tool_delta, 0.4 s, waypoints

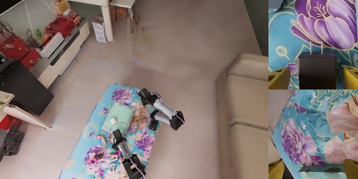R 70 1137 624, -30 80 51, 44 59 -68, 73. L -152 1248 235, -31 94 14, 46 1 89, 64. Camera 1269, 0 84 54, 100 0 0

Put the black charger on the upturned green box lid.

R500500500500500500501 L498503501498498501501
